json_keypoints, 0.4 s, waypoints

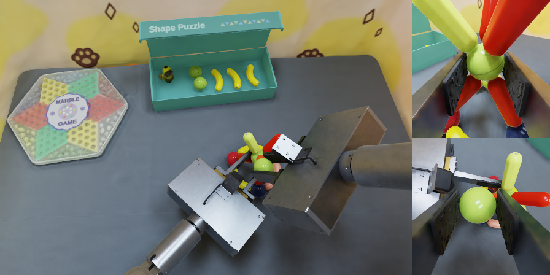R 448 -141 169, 29 40 -87, 81 -59 -1, 33. L 490 -141 86, 73 -66 -19, -67 -74 -1, 33. Camera 285 -43 647, 41 1 -91, 1 -100 -1
{"right": {"points": [412.8, -189.5, 272.8, 426.4, -125.3, 168.9, 469.0, -156.7, 168.6]}, "left": {"points": [402.1, -62.2, 108.8, 471.7, -160.8, 85.6, 507.4, -121.4, 86.2]}}

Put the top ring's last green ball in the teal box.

{"right": {"points": [411.0, -189.6, 281.9, 437.9, -135.2, 177.9, 454.0, -147.0, 177.8]}, "left": {"points": [403.3, -57.5, 107.6, 475.7, -153.2, 84.4, 506.6, -118.7, 85.0]}}
